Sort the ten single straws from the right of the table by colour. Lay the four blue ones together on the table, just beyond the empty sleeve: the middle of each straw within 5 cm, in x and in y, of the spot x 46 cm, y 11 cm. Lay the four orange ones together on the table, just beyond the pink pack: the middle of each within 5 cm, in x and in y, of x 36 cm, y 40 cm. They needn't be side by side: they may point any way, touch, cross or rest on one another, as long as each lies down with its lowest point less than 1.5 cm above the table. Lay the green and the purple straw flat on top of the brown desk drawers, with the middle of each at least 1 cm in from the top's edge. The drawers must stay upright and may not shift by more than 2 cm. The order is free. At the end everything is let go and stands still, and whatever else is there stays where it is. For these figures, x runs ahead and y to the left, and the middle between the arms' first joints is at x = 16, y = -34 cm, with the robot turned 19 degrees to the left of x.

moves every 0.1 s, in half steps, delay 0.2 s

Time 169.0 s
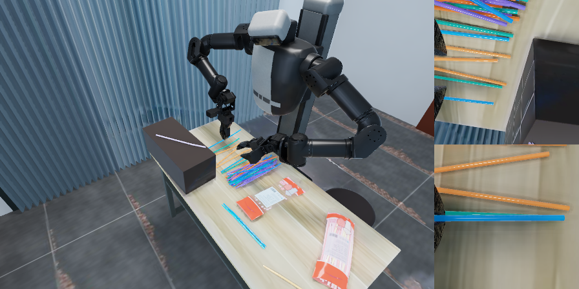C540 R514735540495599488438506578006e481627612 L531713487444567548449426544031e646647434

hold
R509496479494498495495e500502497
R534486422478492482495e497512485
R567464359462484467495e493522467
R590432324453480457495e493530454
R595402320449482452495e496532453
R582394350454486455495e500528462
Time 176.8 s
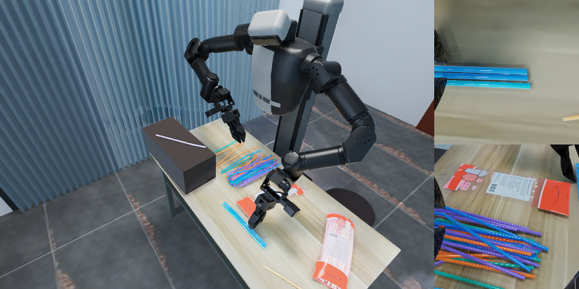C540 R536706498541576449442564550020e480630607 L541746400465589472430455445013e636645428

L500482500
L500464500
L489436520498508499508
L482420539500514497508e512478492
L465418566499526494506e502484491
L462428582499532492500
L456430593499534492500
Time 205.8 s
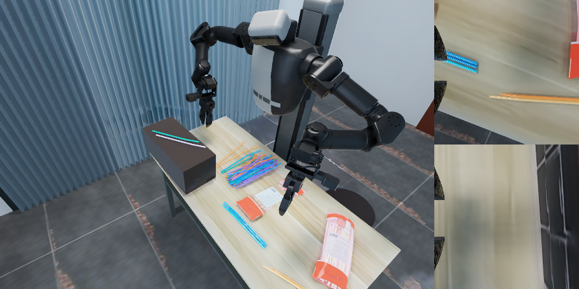C540 R486720553490599493444500583039e491617633 L564704390481595475448469421020e651639433

L458560574520508503500e476544511
L446562590522514505500e469548513
L436560602522518505500e463552514
L425556619522520505500e452554512
L415550635525524504500e442554512
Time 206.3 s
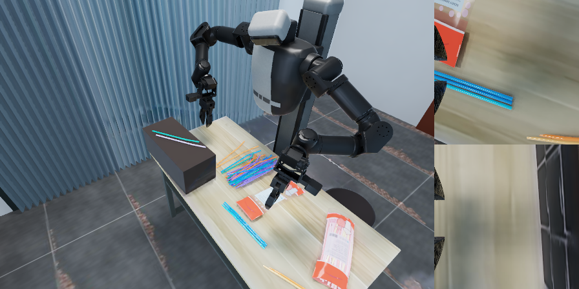C540 R486720553490599493444500583039e491617633 L553718410477597494440481422020e645649436

L406544650523530506500e433552513
L401532659522534508500e425548514
L402522670521540506500e416544512
L406510675518544507500e409538511
L412500680512546507500e403530512
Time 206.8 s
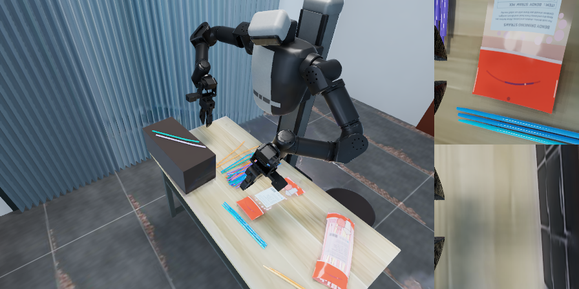C540 R486720553490599493444500583039e491617633 L531728448475595520422492438020e628661439

L425492680509550508500e399520511
L440488677505554507500e396510511
L457488666501556506500e394502510
L473490655495556506500e396494511
L490494638489556504500e398484513
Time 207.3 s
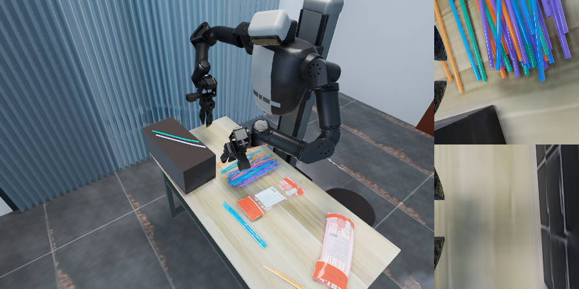C540 R486720553490599493444500583039e491617633 L514726492482591536403490478020e604665442

L502500619485556503500e400478512
L511506596481554505500e406470512
L519514572479550504500e414466511
L524520550478546502500e422462511
L525524530475544503500e429462512
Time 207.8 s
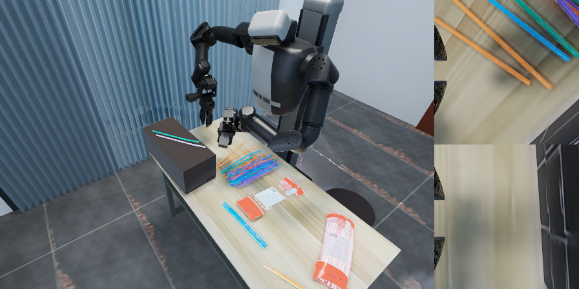C540 R486720553490599493444500583039e491617633 L515727520495595530404487526020e581660445

L523526513473540502500e436462513
L520526498473534502500e443462513
L514524488476530504500e453464511
L511520483479526504500e463468508
L508518481482520501500e471474507
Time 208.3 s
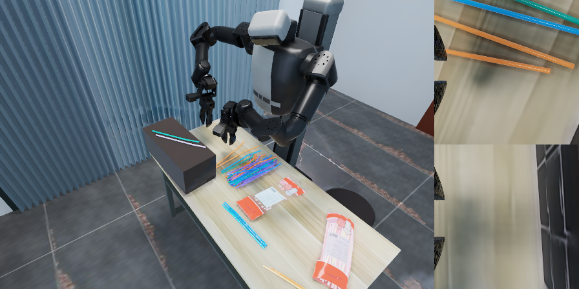C540 R486720553490599493444500583039e491617633 L521733524500600510418494557020e566652448

L504512483487512500500e479482507
L500508487492506501500e488488503
L498502493e494494501
hold
hold
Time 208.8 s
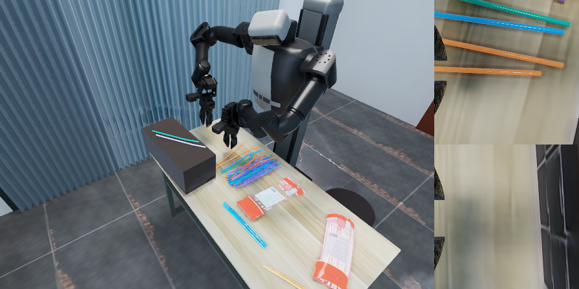C540 R486720553490599493444500583039e491617633 L522735521500600500424500565020e561648449

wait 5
L500504500
L500508500
L502508501
L503510503
L503510503e492490501
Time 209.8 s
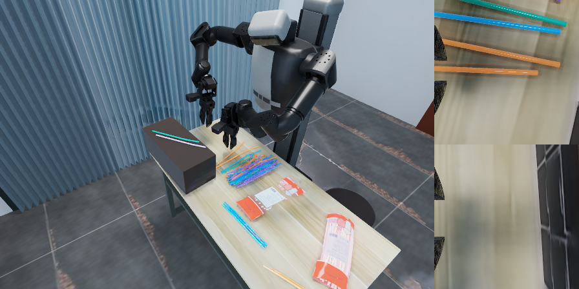C540 R486720553490599493444500583039e491617633 L521736520500600499424500565020e561647450

L503510503501502498500e490488500
L500508500
L500508500
L503508500
L503510503
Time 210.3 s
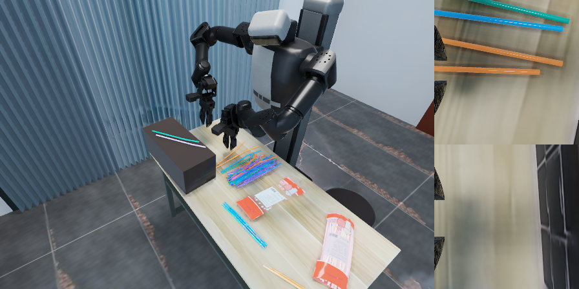C540 R486720553490599493444500583039e491617633 L522738520500600500425500566020e560646450

L503510503
L503510503
L503510503
L504510501500502500500
L503508503
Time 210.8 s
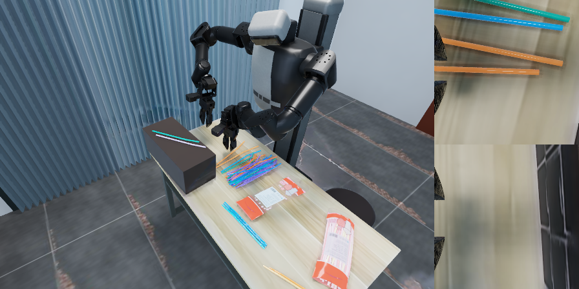C540 R486720553490599493444500583039e491617633 L521740520500600500425500566020e560647451

L503508503
L503510503
L503510503
L503510503
L503510503
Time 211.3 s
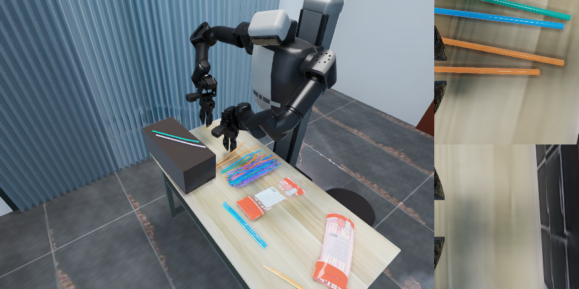C540 R486720553490599493444500583039e491617633 L522742520500600499425500566020e560648451

L506510502
L505510504
L503510503500502500500
L503510503
L503510503
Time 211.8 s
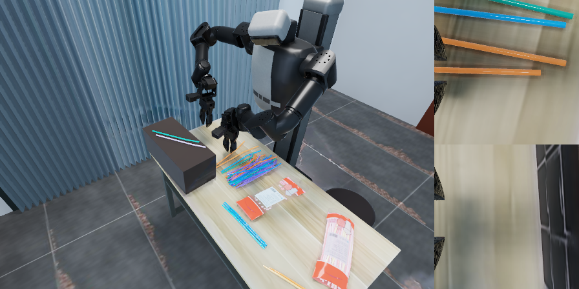C540 R486720553490599493444500583039e491617633 L522743520500600499425500566020e560648451

L503510503
L503510503
L503510503
L503510503
L503508503
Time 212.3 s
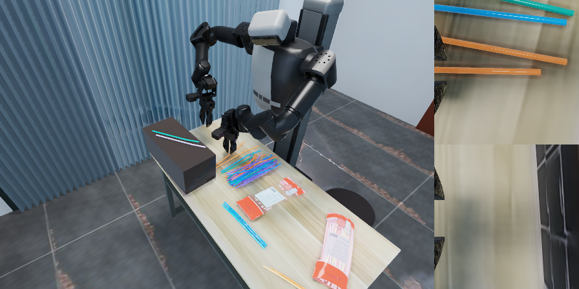C540 R486720553490599493444500583039e491617633 L522746520500600499426500567020e561649452

L503508503
L505508504e511512499
L503508503e513514500
L506508502
L503508500
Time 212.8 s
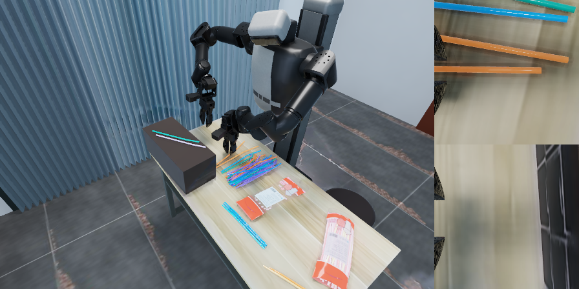C540 R486720553490599493444500583039e491617633 L522747520500600499426500567020e561650453

L503510500
L502510501
L503508503
L500500500
hold
